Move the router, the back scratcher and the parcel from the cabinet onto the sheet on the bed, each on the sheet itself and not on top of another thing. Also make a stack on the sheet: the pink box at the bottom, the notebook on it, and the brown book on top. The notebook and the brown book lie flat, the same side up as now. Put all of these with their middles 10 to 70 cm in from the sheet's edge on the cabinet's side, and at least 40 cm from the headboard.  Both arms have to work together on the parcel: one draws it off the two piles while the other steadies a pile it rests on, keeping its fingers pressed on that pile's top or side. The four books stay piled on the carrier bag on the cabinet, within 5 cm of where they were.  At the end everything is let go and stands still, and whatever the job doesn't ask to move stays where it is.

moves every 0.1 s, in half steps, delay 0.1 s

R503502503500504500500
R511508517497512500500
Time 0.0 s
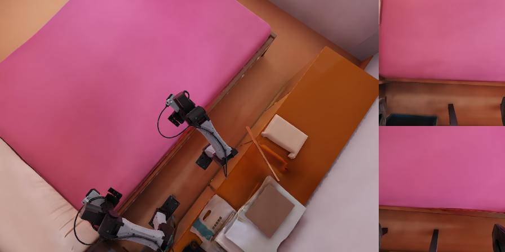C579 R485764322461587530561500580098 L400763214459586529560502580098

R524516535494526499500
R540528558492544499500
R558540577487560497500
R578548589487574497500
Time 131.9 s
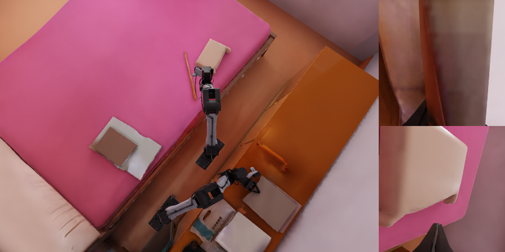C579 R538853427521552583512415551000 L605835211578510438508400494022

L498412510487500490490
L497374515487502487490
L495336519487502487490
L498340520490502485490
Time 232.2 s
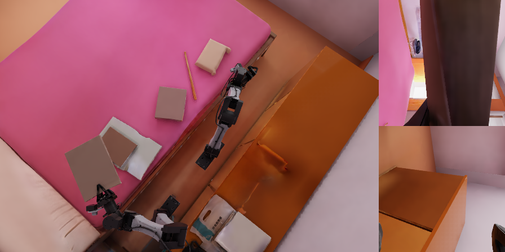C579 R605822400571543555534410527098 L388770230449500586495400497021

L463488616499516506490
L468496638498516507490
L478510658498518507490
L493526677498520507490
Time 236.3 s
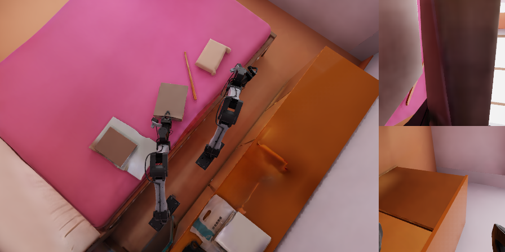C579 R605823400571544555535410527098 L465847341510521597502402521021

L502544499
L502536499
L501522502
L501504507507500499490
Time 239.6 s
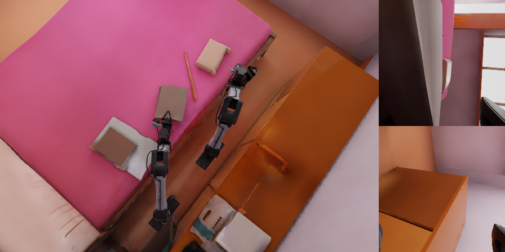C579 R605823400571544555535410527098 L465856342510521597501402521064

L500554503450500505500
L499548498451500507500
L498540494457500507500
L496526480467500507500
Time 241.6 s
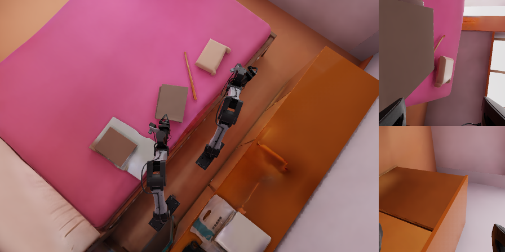C579 R605823400571544555535410527098 L463837330508533594501405533066

L501576450465504505500
L500572453465504505500
L502570455465504505500
L501562460470504504500
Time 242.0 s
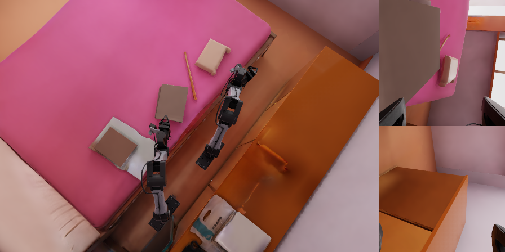C579 R605823400571544555535410527098 L463840328508537593502407537066

L501544470477504503500
L499530480483502501500
L500522487487500500500
L500516490490500500500
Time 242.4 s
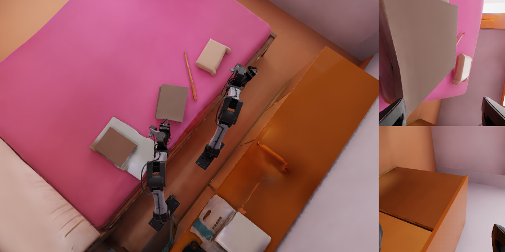C579 R605823400571544555535410527098 L463844324509544589504410544066

L501512494494500499500
L500508497
hold
hold
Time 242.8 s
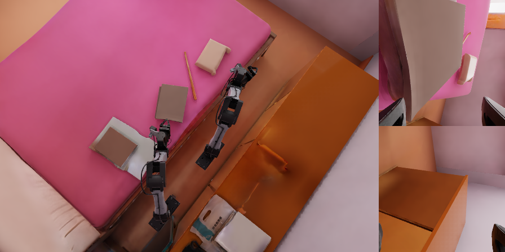C579 R605823400571544555535410527098 L463846323509547588504412547066

hold
L487506506497494500460
L475512510493490498460
L450522521487480497460
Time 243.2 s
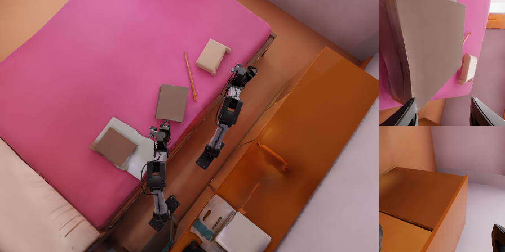C579 R605823400571544555535410527098 L463846323509548587504412548036

L427528531483472496473
L428532529483470496485
L423556517476466493500
L420580504471464493500
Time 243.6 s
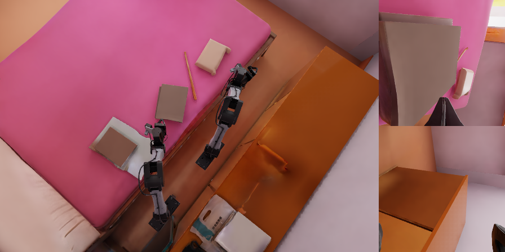C579 R605823400571544555535410527098 L453843329500550587499413550000

L423584501468466493500
L415580498469462494500
L410572494469460494500
L418568492472462494500
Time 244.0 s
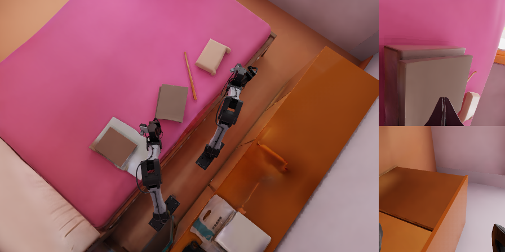C579 R605823400571544555535410527098 L442849331489559580488419557000

L415570485469462494500
L413572479469460494500
L420572475471462496500
L416570468469460497500
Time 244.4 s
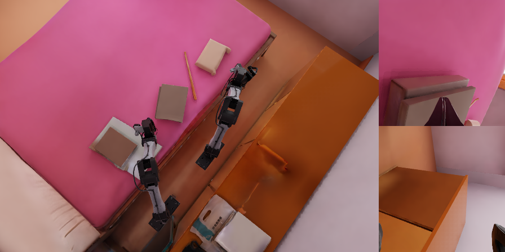C579 R605823400571544555535410527098 L427852332476566571476425562000

L414570462468460495500
L421566464471462496500
L418562457469460497500
L417564447467458498500
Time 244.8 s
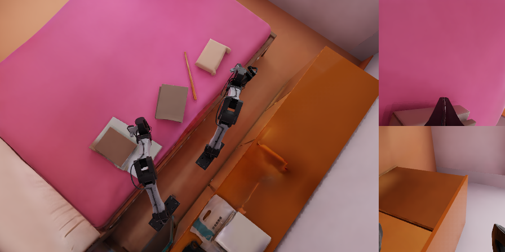C579 R605823400571544555535410527098 L414854331466573560464431564000

L427562446469462497500
L425560437467460498500
L423558431467460498500
L428556435469462500500
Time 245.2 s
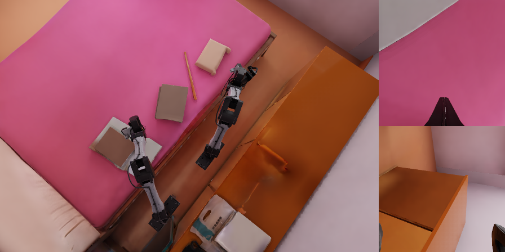C579 R605823400571544555535410527098 L403856327459577548455437563000

L437552433470464501500
L448552434472468500500
L459550438472472500500
L465548446476476499500
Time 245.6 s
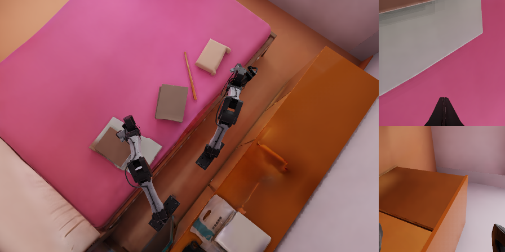C579 R605823400571544555535410527098 L393857321452581535446442561000

L472546450477478501500
L479546455480480501500
L483546460483484501500
L484544462483484501500
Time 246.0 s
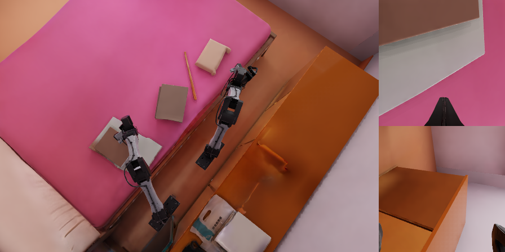C579 R605823400571544555535410527098 L389857318450582528442445560000

L484542462483484501500
L482540463483484501500
L484540462484486500500
L488542466486488501500
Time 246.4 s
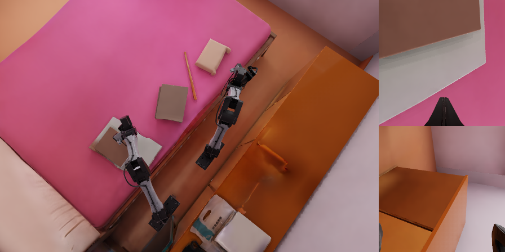C579 R605823400571544555535410527098 L387857316449583524440446559000

L493542469487490500500
L495542475487492500500
L499542477487492500500
L498542478488492502500
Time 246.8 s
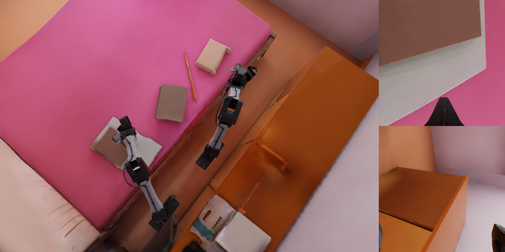C579 R605823400571544555535410527098 L386857315449583522439447558000

L498542478488492502500
L501538479490494500500
L501522486493496501500
L499504496
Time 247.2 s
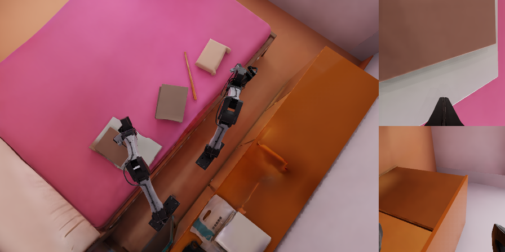C579 R605823400571544555535410527098 L385862312448584517437449559000

L498494501
L499494506
hold
hold
